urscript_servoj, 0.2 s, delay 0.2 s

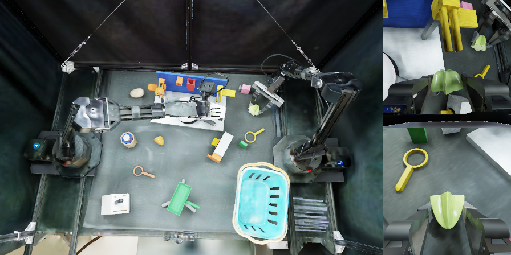R joints -80 21 31 36 72 29, 221 -302 24, -53 45 -72, 65 76 0, 38. L joints 13 33 -15 16 39 -77, 166 -124 102, 29 -50 -82, -24 -86 44, 44. Camera -192 -20 1043, 30 0 -95, 3 -100 1
servoj([-1.3987, 0.3719, 0.5479, 0.6202, 1.2608, 0.5060]) # right
rq_move(96) # right
servoj([0.2339, 0.5811, -0.2632, 0.2763, 0.6764, -1.3417]) # left
rq_move(73) # left

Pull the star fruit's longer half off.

servoj([-1.3987, 0.3724, 0.5512, 0.6208, 1.2594, 0.5050]) # right
rq_move(7) # right
servoj([0.2400, 0.5820, -0.2637, 0.2723, 0.6726, -1.3375]) # left
rq_move(255) # left
